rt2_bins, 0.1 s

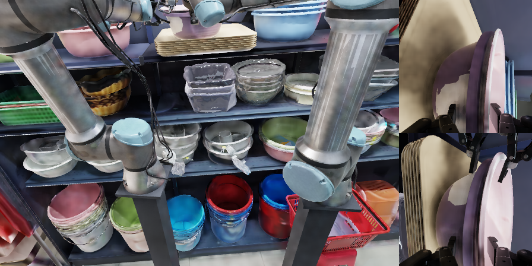R 418 146 492, 88 9 -47, 47 5 88, 47. L 471 268 493, 54 -74 -41, 23 -33 91, 51. Camera -559 -4 559, 83 14 -53, 13 -99 -6

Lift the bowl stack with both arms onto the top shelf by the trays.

0 128 128 128 129 128 128 46 128 128 128 128 127 129 47
